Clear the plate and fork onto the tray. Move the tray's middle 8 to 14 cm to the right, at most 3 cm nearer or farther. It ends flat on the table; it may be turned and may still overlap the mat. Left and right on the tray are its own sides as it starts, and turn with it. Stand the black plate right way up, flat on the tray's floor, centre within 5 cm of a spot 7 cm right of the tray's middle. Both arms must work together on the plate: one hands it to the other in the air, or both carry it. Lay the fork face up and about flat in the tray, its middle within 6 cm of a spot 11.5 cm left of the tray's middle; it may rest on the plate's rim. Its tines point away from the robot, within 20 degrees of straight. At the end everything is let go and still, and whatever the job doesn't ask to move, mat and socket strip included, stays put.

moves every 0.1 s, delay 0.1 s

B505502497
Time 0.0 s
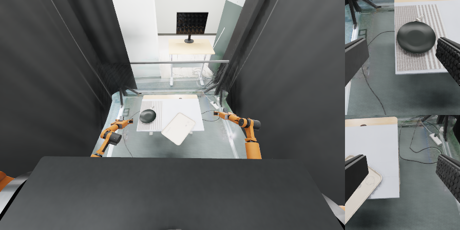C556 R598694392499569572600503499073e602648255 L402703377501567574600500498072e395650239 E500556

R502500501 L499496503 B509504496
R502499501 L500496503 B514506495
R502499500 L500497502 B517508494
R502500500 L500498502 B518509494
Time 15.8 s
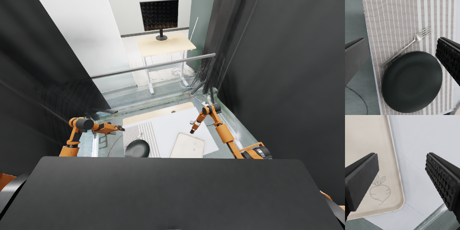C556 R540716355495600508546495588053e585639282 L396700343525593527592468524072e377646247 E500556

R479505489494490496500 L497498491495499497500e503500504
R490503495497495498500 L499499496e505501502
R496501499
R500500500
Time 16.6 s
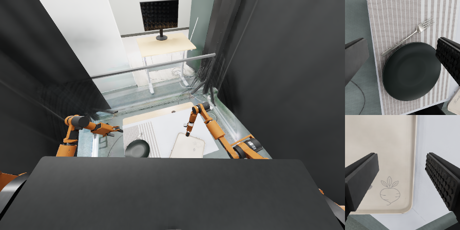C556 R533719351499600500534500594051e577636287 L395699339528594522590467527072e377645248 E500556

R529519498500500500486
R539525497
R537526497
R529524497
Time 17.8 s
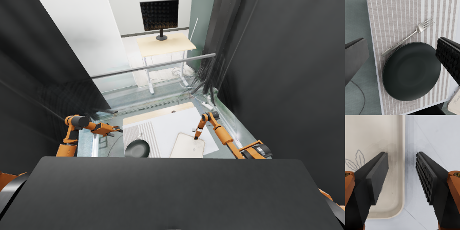C556 R552738350500600500535500594033e587640282 L395699340528594522590467527072e377645249 E500556

hold
R500502500
R500504500
R500503500500500500467
R500501500500500500467
R500500500500500500478
R500500500500500500494
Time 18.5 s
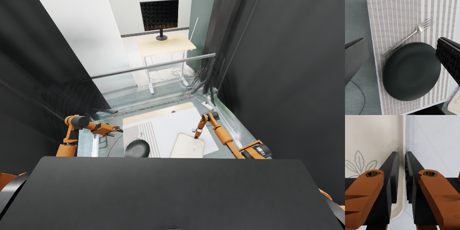C556 R552739350500600500534500594007e587640282 L395699340528594522590467527072e377645249 E500556

R500500500500500500494
R500500500500500500494
R509500501500502500494
R519500503500504500494
R531500503500508500494
R539500502500511500494
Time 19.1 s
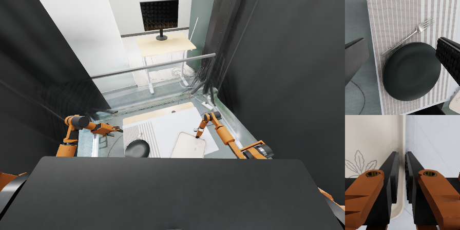C556 R557739351499600500538500592007e590640282 L395699340528594522590467527072e377645249 E500556

R542501498500513500494
R541501495500514500494
R540501490500515499494
R539500488500516499494
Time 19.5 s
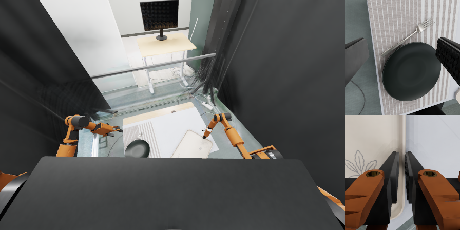C556 R574739350499600500555500583007e599641278 L395699340528593522590467527072e377645249 E500556

R537501483500519500494
R536501480500520500494
R531501476500520500494
R527500474500520500494
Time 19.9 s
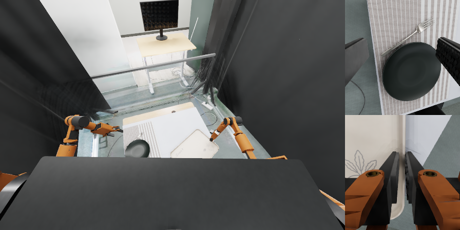C556 R588739343500600500576500565006e607644268 L395699340528593522590467527072e377645249 E500556

R521501471500521500494
R517501470500520500494
R511501473500516500494
R507501478500513500494
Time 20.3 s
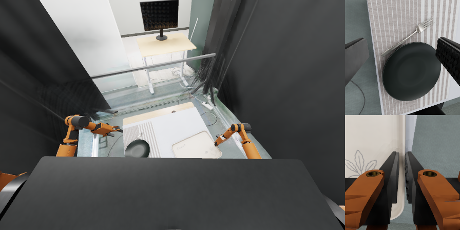C556 R596739331499600501592500540006e611646256 L395699340528593522590467527072e377645249 E500556

R503501489500507500494
R501501497
hold
hold
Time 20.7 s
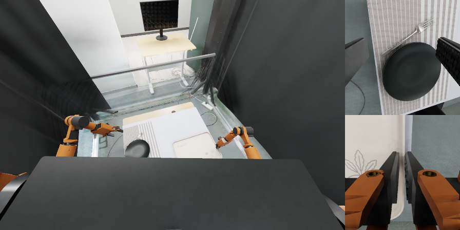C556 R597739327499600501595501532006e612647251 L395699340528593522590467527072e377645249 E500556

R500500500500500500518
R500500500500500500518
R500500500500500500517
R500500500500500500505
hold
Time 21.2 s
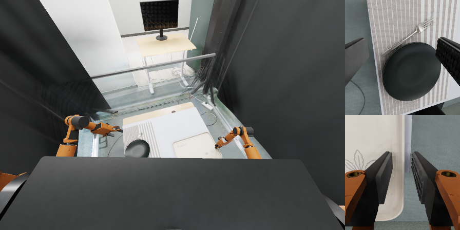C556 R598739327499600501595500532023e612647251 L395699340528593522590467527072e377645248 E500556

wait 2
R500490500 L499502499500500499488
R500480500 L499502497500500499488
R496467500 L499503496500501499491
R491458499 L499504495500502498500
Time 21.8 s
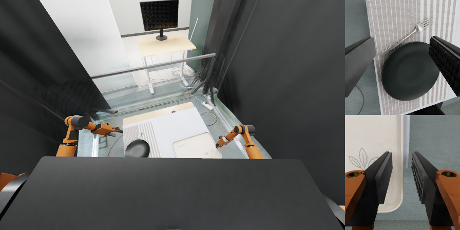C556 R597733327500600501595500532023e612647251 L395699339529593522590465526059e377645248 E500556

R476465497499502503537 L498505494500502497500
R465474496499504506537 L497506493499502497500
R450486494499504508527 L497507492499503496500
R441494494500505509509 L497507491500503496500
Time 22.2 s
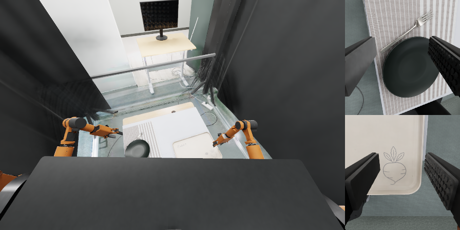C556 R586720326494600500596506528055e609648252 L395701336534592520589461523058e375645246 E500556

R436498494499506510500 L496508489499503496500e498500494
R436499493499505510500 L496510488499504495500e498499496
R435499493500505510500 L496510488499504494500
R435499492499506510500 L495510486499504494500
